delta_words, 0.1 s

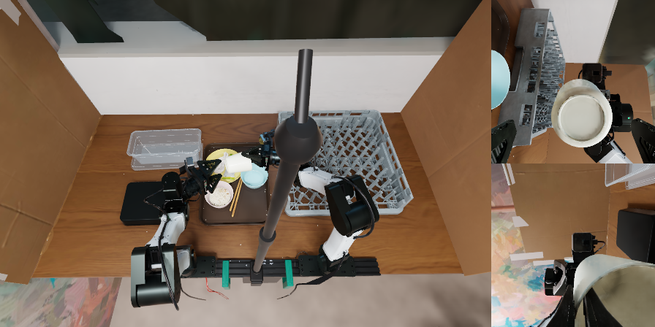R -3 745 480, -100 2 9, 2 100 -3, 8. L -98 777 439, 75 9 66, 5 -100 8, 90. Camera 1006, 0 86 51, 100 0 0

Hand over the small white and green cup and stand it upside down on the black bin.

R close 8 L right 17 up 6 away 7 tipaway 2 cw 2 tipleft 1 open 1
